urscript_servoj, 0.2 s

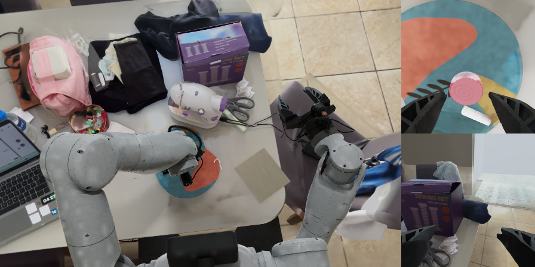R joints -93 -80 123 -127 1 49 48, 463 -305 216, 93 27 -26, 27 -96 -3, 79. L joints 141 87 -122 -113 -26 6 -34, 341 50 42, 14 5 -99, -28 96 1, 54. Camera 38 -6 1214, 32 -2 -95, -10 -99 -2
servoj([-1.6256, -1.3936, 2.1538, -2.2150, 0.0200, 0.8545, 0.8434]) # right
rq_move(0) # right
servoj([2.4693, 1.5270, -2.1331, -1.9798, -0.4621, 0.0968, -0.5853]) # left
rq_move(81) # left

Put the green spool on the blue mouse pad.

servoj([2.3584, 1.4317, -2.0983, -1.9908, -0.3726, -0.0918, -0.6069]) # left
rq_move(86) # left
